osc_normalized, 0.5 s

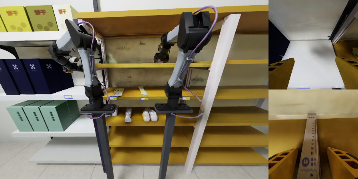R 357 -235 278, 82 0 -57, -1 -100 0, 66. L 272 511 209, 83 0 -56, 1 -100 1, 93. Camera -445 -4 264, 95 2 -31, 1 -100 -2

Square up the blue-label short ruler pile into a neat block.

[0.018, -0.005, 0.000, 0.002, -0.004, 0.001, 0.49, 0.000, 0.000, 0.000, 0.000, 0.000, 0.000, -1.00]
